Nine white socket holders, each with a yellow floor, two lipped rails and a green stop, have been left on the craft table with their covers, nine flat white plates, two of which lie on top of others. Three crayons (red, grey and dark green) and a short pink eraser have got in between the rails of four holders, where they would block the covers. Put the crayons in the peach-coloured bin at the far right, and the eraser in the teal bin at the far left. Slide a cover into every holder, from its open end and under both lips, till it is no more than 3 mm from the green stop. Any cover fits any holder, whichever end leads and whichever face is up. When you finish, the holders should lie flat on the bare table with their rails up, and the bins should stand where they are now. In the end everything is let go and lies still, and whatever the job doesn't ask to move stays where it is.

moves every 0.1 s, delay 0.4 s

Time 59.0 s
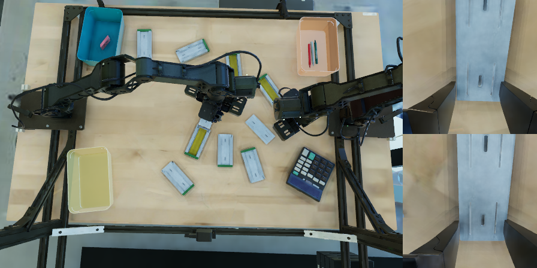C580 R577751307504600495584500555038 L511751325502600506408499539038

R489502517502499501500 L492503482498500501500
R488502517503500501500 L492502480
R488501517 L492502480499500501500
R489501517 L493501481
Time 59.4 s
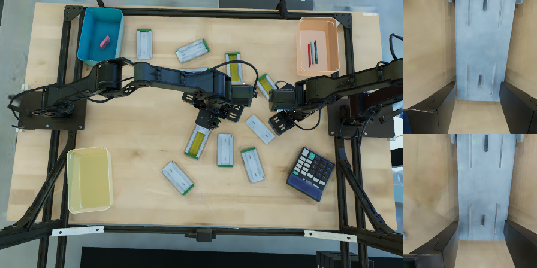C580 R574752312503600495584500555039 L509752320502600505408500540038

R492501513 L495500487499499500500
R494500509 L495501491
R498500504 L497501495
hold
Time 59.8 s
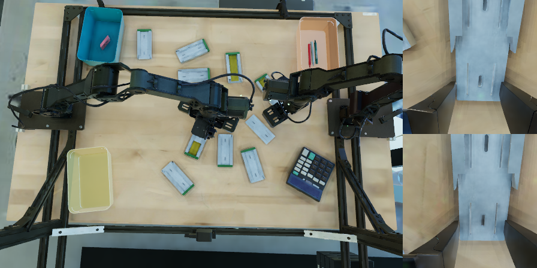C580 R569753319502600498584499555039 L506753312501600504408499540038

hold
hold
hold
R500501500501499500514 L500500501500500500514
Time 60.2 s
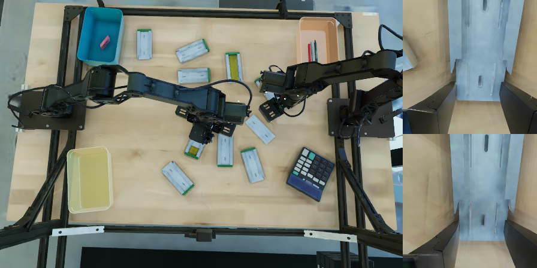C580 R567753322502600498584500555039 L504753309501600503408499539038

R500501499501499501508 L500501502500499500507
R503501496 L502501506499499500500
R505501492 L503501509
R506501490501500501500 L505500511498500501500
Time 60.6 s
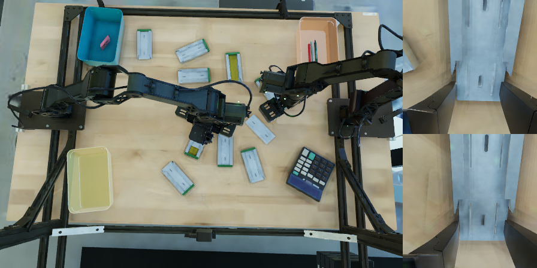C580 R567753322502600498584499555041 L504753309501600503408499539041

R507500490502500502500 L505500511
R505500493502500501476 L503500507498500501477
R503500497501500500476 L502500504499500500477
R499500501500500500486 L500501499499500500487
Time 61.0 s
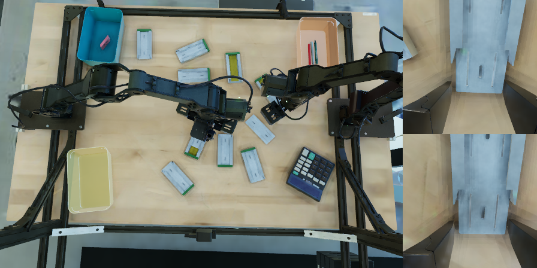C580 R569753320502600499583499556047 L506753311501600502407500538046

R497500503 L498501496
R493500509 L496500490
R491500513 L494500486
R490500514 L494500484
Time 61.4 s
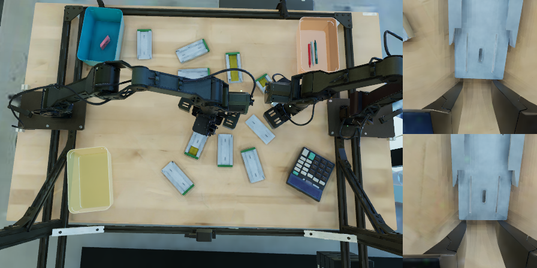C580 R570753317501600500583499555024 L506753314500600500407499538024

R491500513 L493501485
R494500509 L496501490
R496500505 L498500495
hold
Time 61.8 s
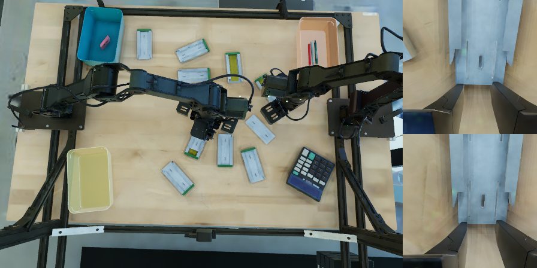C580 R568753321501600500583499555024 L505753310499600500408499538023

hold
hold
hold
R499493500 L500495499
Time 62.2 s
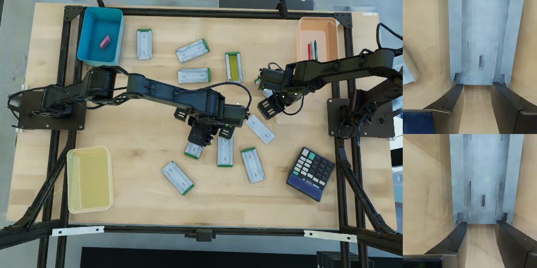C580 R566753324501600500583499556024 L503753306499600500408499538023

R500485499 L500489500
R497483492501499501500 L490468501500495500500
R496485485500498500500 L480451502499490500500
R491492476500496500529 L455448504498478501500
R490497471500496500529 L436453505497469501500
R490500468500495500518 L424473506496462501529
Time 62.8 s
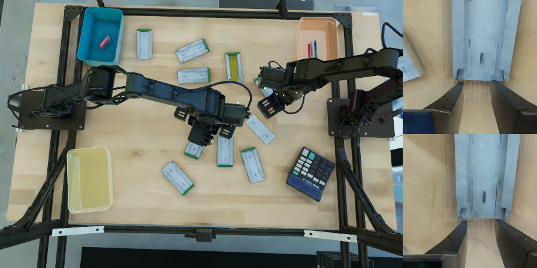C580 R565750324500600500583499556024 L503750306500600500407500537023

R489500469500495501500 L423489506496461500529
R489500469500495500500 L421500507496460500518
R488500469500496500500 L421501507496461499500
R489500471500496500500 L426501506497463499500
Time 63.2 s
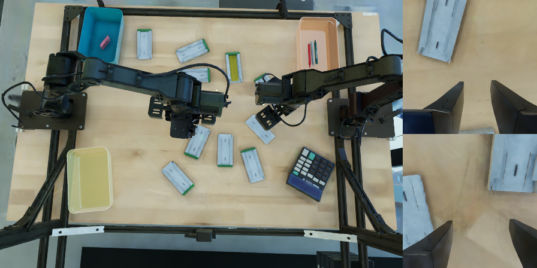C580 R562747314500600501580499560051 L483730308499600497400499505029

R491501473500496500500 L432501505498466499500
R494503483 L456501504498478499500
R496504491 L476501502499488499500
R498502497 L492499501500496499500
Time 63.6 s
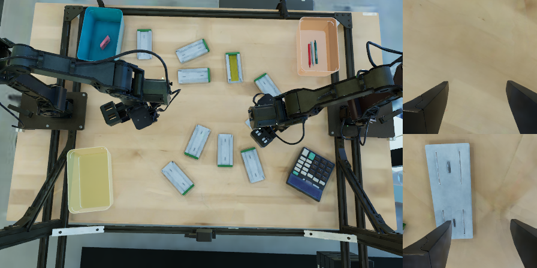C580 R557747302500600501576499565052 L452728311503600493412499452052

L497500500
hold
hold
hold
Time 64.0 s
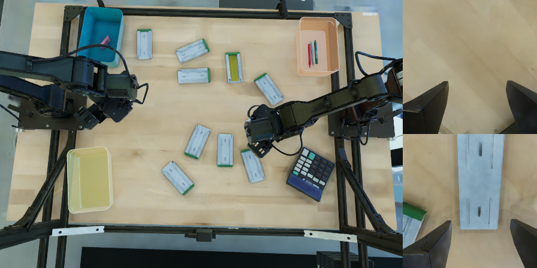C580 R555748296500600501574499568052 L436728313507600493429500430052

R500505500499499501500
R501510500
R500512500
R500512501
R500508500
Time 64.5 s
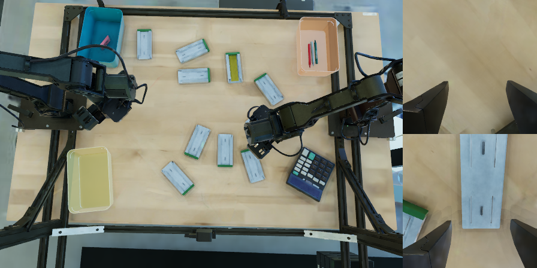C580 R555748296500600501574499568052 L435728313507600493430499429052

R500504500
R500501500500500500477
R500501500500500500477
R501501500500500500486
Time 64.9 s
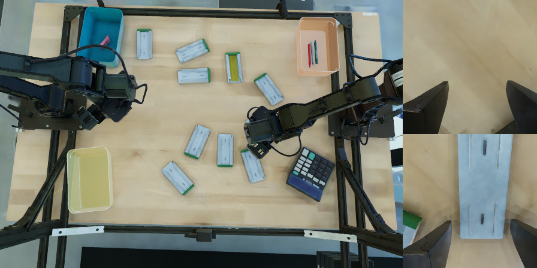C580 R555753296499600501573500568052 L435728313507600493430500429052

R500500500500500500492
R501500500500500500492
R500500500500500500492
R496493504500503500490
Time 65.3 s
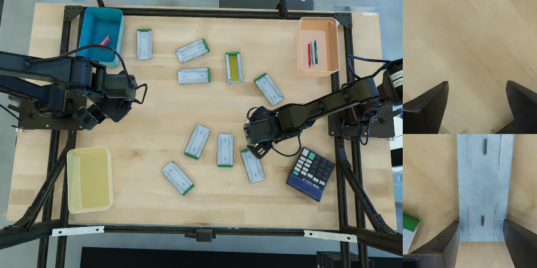C580 R555753296499600501573500568038 L435728313507600493430500429052

R491485508499507500490
R472479525498521499490
R457478539497533498490
R448487546496539499490
R449497545496539499490
R465508531497527499490
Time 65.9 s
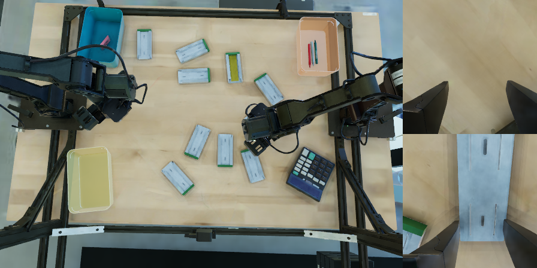C580 R552750299500600500579500562038 L435728313507600493430500429052

R481513517498515500490
R495509504499504500490
R497502501
hold
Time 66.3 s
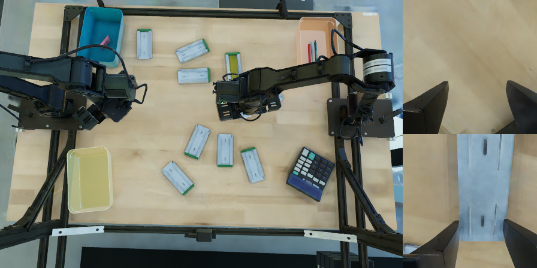C580 R533746316500600495599501516038 L435728313507600493430500429052

hold
hold
hold
R499500504500500500506
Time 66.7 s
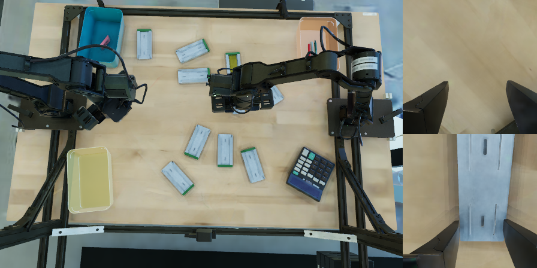C580 R531750318500600494600500508038 L435728313507600493430500429052

R498500508
R499502511500500500508
R499503512
R499505512
R499506512
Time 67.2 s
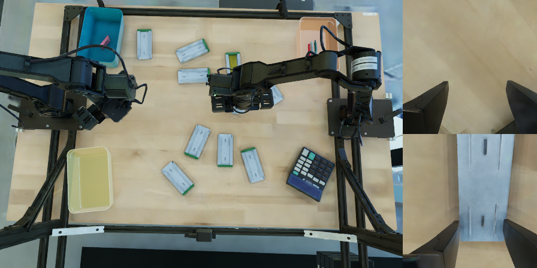C580 R530749319500600494600500508038 L435728313507600493430500429052

R499505514501500499500
R499503517
R499503520502500500500
R498502522503500500500
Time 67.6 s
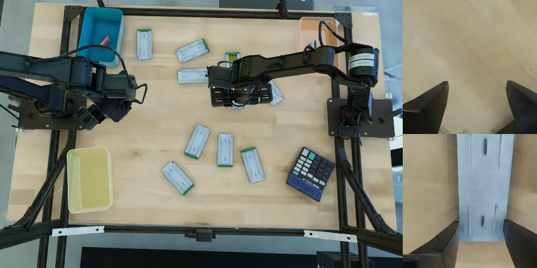C580 R530751324500600494600500508038 L435728313507600493430500429052

R498501521
R498501520
R500502516
R500501511501500500500
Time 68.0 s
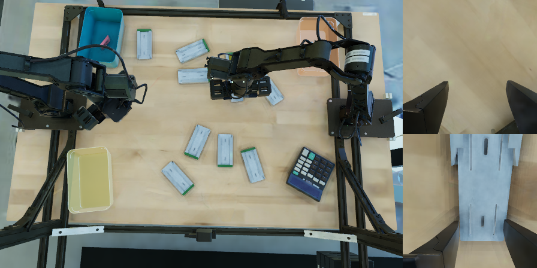C580 R529752331500600496600500508038 L435728313507600493430500429052

R500500504
hold
hold
hold
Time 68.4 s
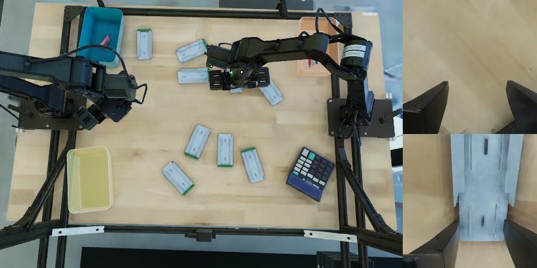C580 R529753338500600497600500508038 L435728313507600493430500429052

R499502500500500500514
R500503499500500500508
R500502494
R501501490501500500500
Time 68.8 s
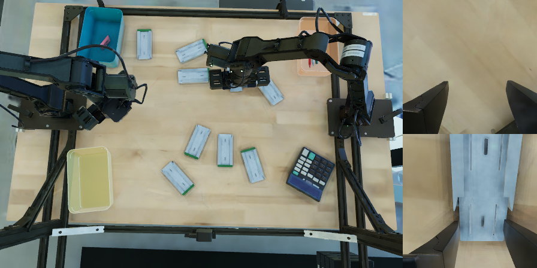C580 R529753339500600498600500508038 L435728313507600493430500429052

R501501487
R502501487502500500500
R501500491502500500476
R501500496501500500476
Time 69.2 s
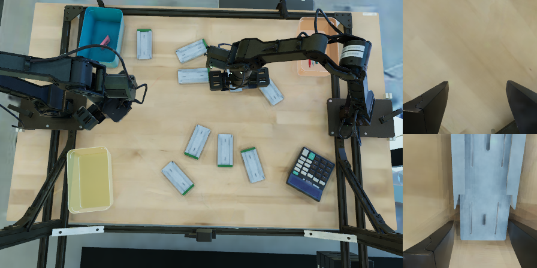C580 R529753337500600498600500508047 L435728313507600493430500429052

R500500501500500500486
R500500505
R499499512
R499500517
